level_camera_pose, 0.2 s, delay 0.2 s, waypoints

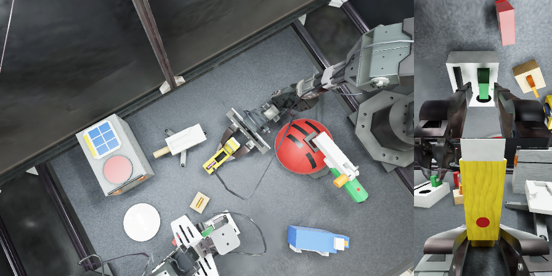R 41 732 78, -74 15 -66, -66 -1 75, 29. L -1 700 -122, 30 94 17, -49 0 87, 25. Camera 753, 0 99 17, 100 0 0
R510683270426515434434499575029 L500675219530594517451500587025

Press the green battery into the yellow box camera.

R510683270426515435434500575000 L500676220530594518452499587022
